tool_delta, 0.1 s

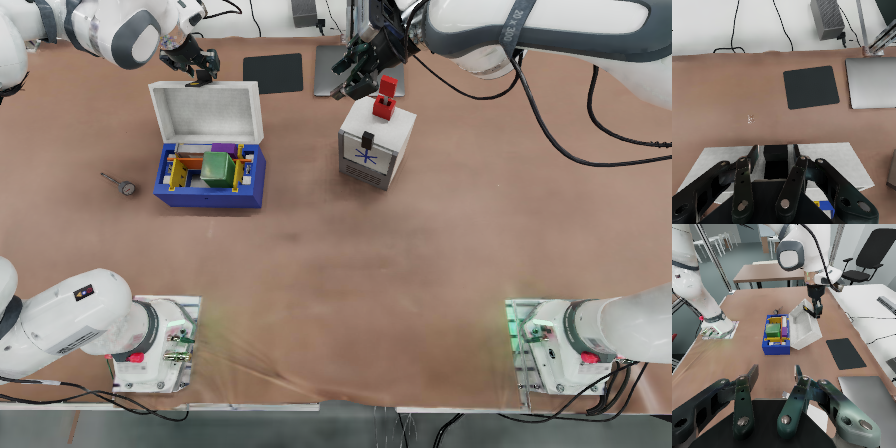R -10 542 478, -71 70 0, 3 3 100, 58. L -377 724 673, 1 97 24, 100 0 -3, 55. Camera 933, -2 95 31, 100 2 0

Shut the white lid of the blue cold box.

R500500500500500500499 L499500497501500500496
